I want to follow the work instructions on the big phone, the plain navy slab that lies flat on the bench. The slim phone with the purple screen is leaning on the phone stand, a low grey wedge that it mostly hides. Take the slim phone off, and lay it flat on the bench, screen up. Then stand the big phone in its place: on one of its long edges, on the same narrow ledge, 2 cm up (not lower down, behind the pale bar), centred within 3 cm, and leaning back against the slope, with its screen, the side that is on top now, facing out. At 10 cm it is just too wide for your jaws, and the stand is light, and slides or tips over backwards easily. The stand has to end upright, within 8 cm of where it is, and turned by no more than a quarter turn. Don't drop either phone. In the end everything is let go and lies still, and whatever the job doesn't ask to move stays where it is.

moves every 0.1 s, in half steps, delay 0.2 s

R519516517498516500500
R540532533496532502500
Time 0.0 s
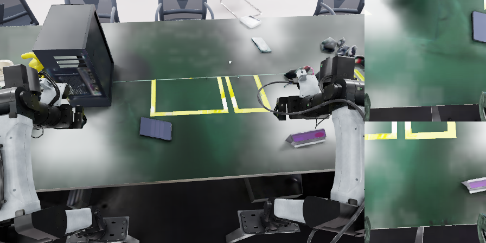C555 R583633348497587550600498508098 L406633340499588547600498506098

R536530531494530502500
R546538529492538501495
R556538534496544500495
R548530525498538500500
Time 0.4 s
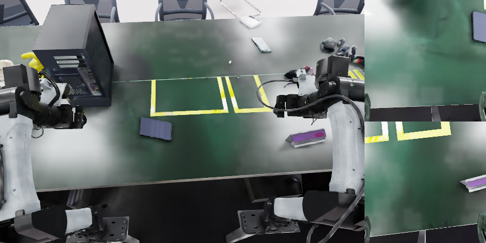C555 R586637353501588547600499499097 L406633340499588547600498506098

R553538522496542500500
R560538526498548498500
R551530520498540498500
R553540518496544498494
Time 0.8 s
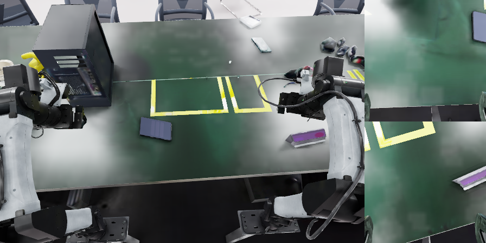C555 R593643358510589545598499481094 L406633340499588547600498506098

R561542520500548498495
R573552523500556498495
R577560519498560498500
R575558513498560496495
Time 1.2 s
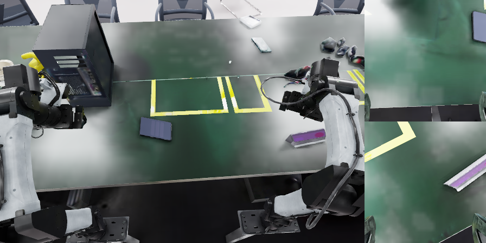C555 R600650362519589541593498462088 L406633340499588547600498506098

R576556509500562494500
R578556506503562492500
R578558502505562492500
R577558495505562490494
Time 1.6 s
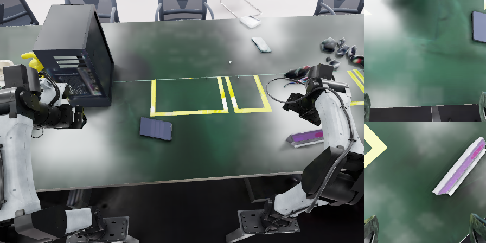C555 R610660366530589534579497439083 L406633340499588547600498506098

R575558493505562490495
R555538492503546492500
R551534488505542490500
R549530489507540490500
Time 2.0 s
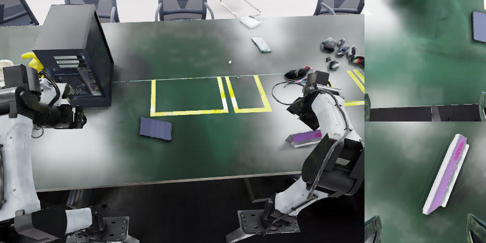C555 R619670367541588525559495420078 L406633340499588547600498506098

R549532487505540490500
R539526487503530492500
R535520488503526492494
R533516490503524492494
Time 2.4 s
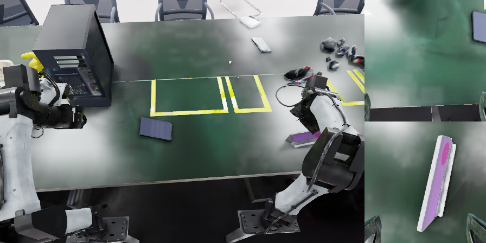C555 R625675367547586520545496411078 L406633340499588547600498506098

R533518490503524492500
R529518488503522492500
R529516488503520492500
R527514490503520492500
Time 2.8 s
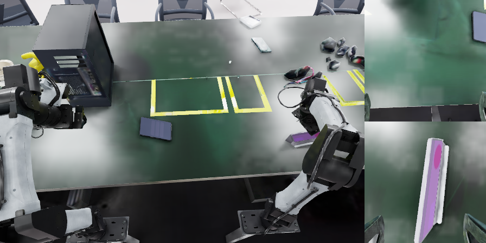C555 R627678366550585517538496407073 L406633340499588547600498506098

R527514490500520494500
R525514490500518494500
R523508492500514494500
R519504493500510494500
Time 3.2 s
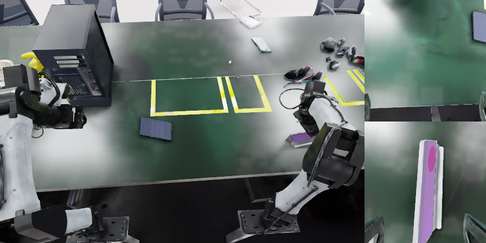C555 R629681365553584514530497405073 L406633340499588547600498506098

R517502493500508494500
R514502495500508496500
R515502493500508496500
R514500495500508496500
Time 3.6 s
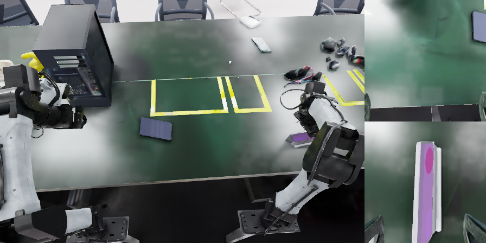C555 R630681365553584513528497404073 L406633340499588547600498506098

R512500495500506496500
R508500499
R504500500
hold
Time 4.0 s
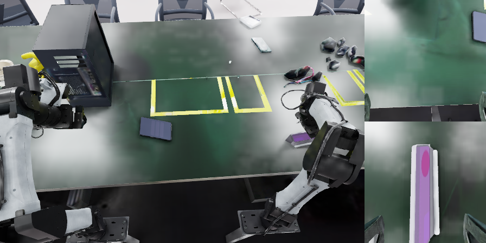C555 R632681365555583512525497403073 L406633340499588547600498506098

hold
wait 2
R510518499
R520534497500502500500
R515534493
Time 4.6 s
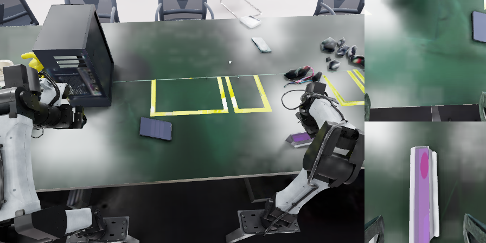C555 R632682365556582512525497403073 L406633340499588547600498506098

R509538493494500502500
R506532498
R508532497
R506530494
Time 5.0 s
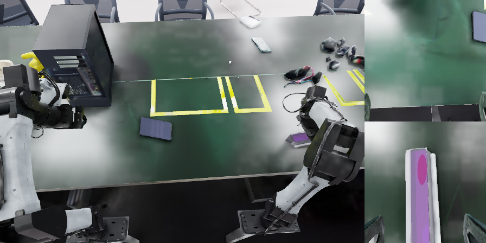C555 R635687365556582511522498402073 L406633340499588547600498506098

R502524496
R500520498
R500520498
R500520498
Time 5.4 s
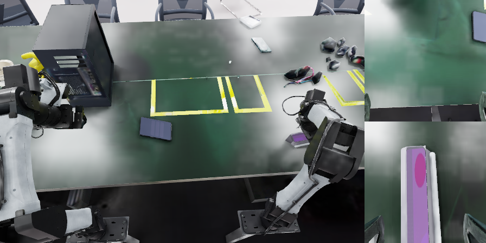C555 R637691365557582511521498402073 L406633340499588547600498506098

R500518498
R498516498
R498510498
R496506498
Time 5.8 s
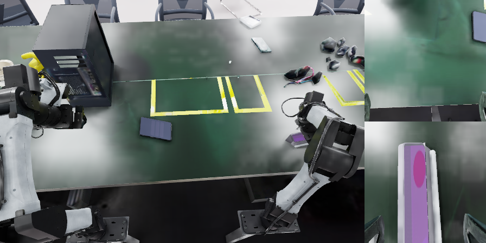C555 R637694365557582510521498402073 L406633340499588547600498506098

R498504500
R498502500
hold
hold
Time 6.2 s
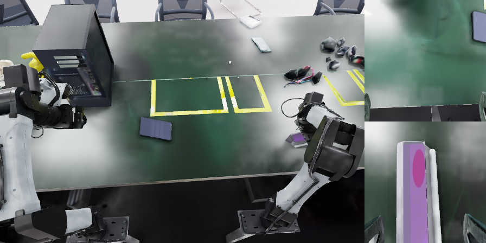C555 R637694364557582510522497402073 L406633340499588547600498506098

hold
R498502500500500502470
R500500500500500502470
R500498500500500502485
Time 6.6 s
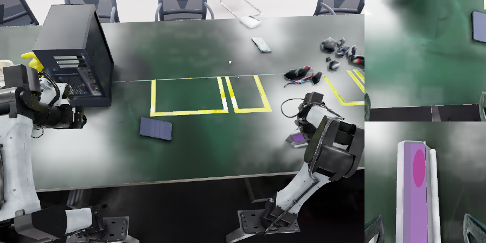C555 R637694364557582510523496403065 L406633340499588547600498506098

R500496500
R500492500
R502490500
R502490500
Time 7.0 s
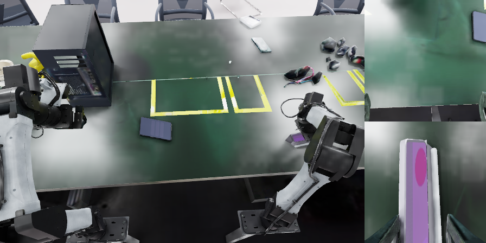C555 R637695365556582511523497403043 L406633340499588547600498506098

R504490502
R502490502502500500495
R502490502502500500495
R504488500
R504488500
R504488500
R504490502
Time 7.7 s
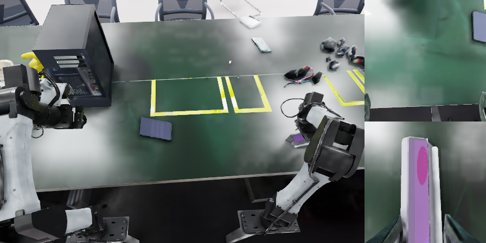C555 R636695365555583511524497403038 L406633340499588547600498506098

R504490502500502498495
R504490502502502498495
R504492502
R504494502
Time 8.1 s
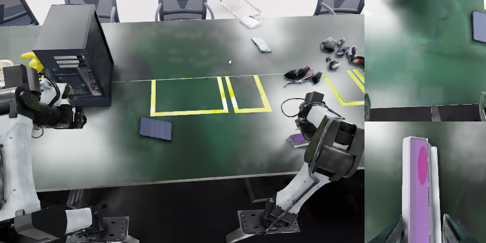C555 R636694364555583510524497403035 L406633340499588547600498506098

R504494502
R504494502
R504494502
R504494500
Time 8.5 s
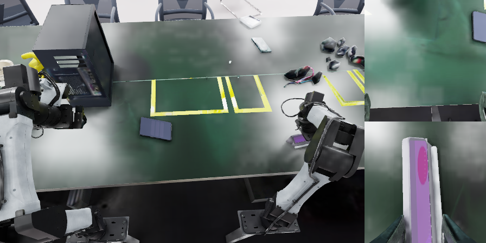C555 R636694364555583510524496403034 L406633340499588547600498506098

R502494500
R502494500
R502494500
R502494500
R502494500
R502496500
hold
R498502504
R496502504
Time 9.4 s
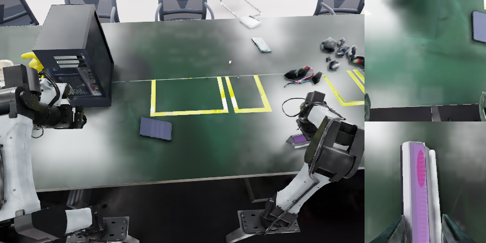C555 R637693364556582510523497403034 L406633340499588547600498506098

R496502502500498500487
R496502502500498500487
R496504500498498502493
R496504500
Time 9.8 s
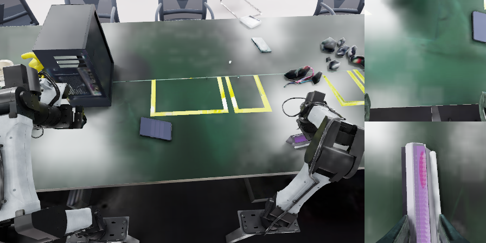C555 R638693364556582511522497403025 L406633340499588547600498506098

R496504500
R496504500
R496508502
R496510502
R496514502
R496518502
R496518502
R496518502
R496520502498498502495
R496520500498498502495
R494520500
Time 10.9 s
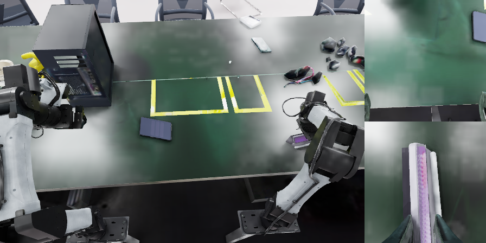C555 R638693364556582511522498403020 L406633340499588547600498506098

R494522498
R494522496
R494522494494500504500
R494518494494500504492
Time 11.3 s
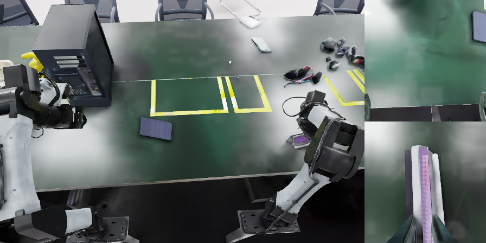C555 R638693365557581512522499403016 L406633340499588547600498506098

R496512494496500502492
R498504494498500502489
R496502494498500502491
R496502496500502502492
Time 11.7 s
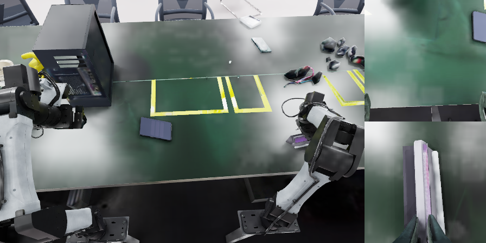C555 R638694365556582511523497403009 L406633340499588547600498506098

R496502498500502502493
R496502496500502502493
R496502496
R496502496
R496502498
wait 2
R500484496
R500466494
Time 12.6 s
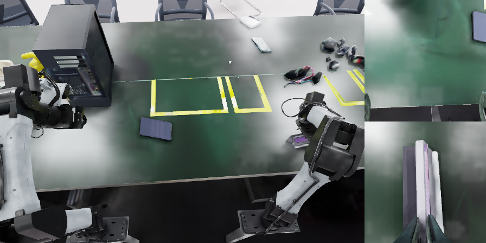C555 R638694365557582511523496403009 L406633340499588547600498506098

R486436495
R474408498
R461398519505490490494
R452384553512480479494
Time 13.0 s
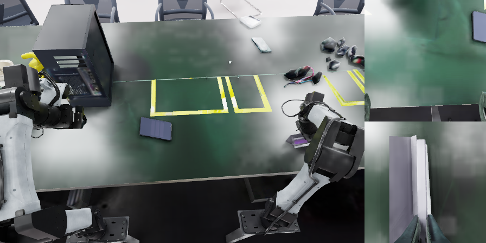C555 R635694359553585503521490403008 L406633340499588547600498506098

R464394558512478477494
R466414550504476474494
R467428546496472470494
R458434551492466467494
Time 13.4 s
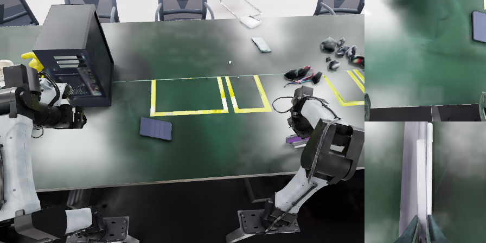C555 R625688361552585503529486405008 L406633340499588547600498506098

R454440557488464467494
R458450555486462467494
R458462555482462467494
R456468553480462467494
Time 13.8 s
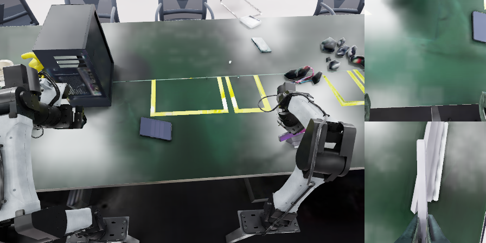C555 R614685364559581504543474413008 L406633340499588547600498506098

R456468557480462467494
R454468559482460467494
R452468559482460469494
R450472559482460469494
